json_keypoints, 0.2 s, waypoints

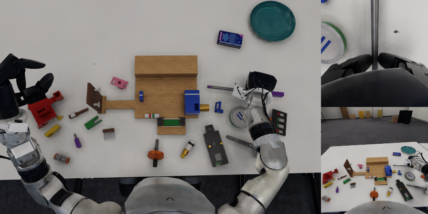R 392 -286 34, -4 1 -100, 99 -10 -4, 10, tips -18 72 117, -18 98 117, -53 46 56. L 318 261 389, 59 -79 -15, 46 18 87, 21, tips 7 70 123, 12 105 121, 51 52 62. Camera 147 23 832, 22 1 -98, 3 -100 0
{"right": {"points": [396.8, -288.2, 153.7, 377.8, -285.0, 34.4, 407.1, -287.9, 33.2], "thumb": [-18.5, 72.5, 116.7], "index": [-18.0, 97.6, 117.2], "middle": [-52.6, 46.4, 55.7]}, "left": {"points": [247.2, 356.7, 406.8, 327.4, 265.2, 406.6, 308.6, 257.7, 371.5], "thumb": [6.8, 69.7, 122.6], "index": [12.2, 104.9, 121.0], "middle": [50.8, 52.1, 61.7]}}

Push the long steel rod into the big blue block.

{"right": {"points": [386.4, -277.1, 155.8, 374.1, -274.2, 36.1, 394.1, -274.5, 35.7]}, "left": {"points": [247.2, 356.6, 406.9, 328.8, 265.7, 409.3, 307.3, 257.2, 369.1], "thumb": [6.8, 69.9, 122.6], "index": [12.1, 104.7, 121.0]}}
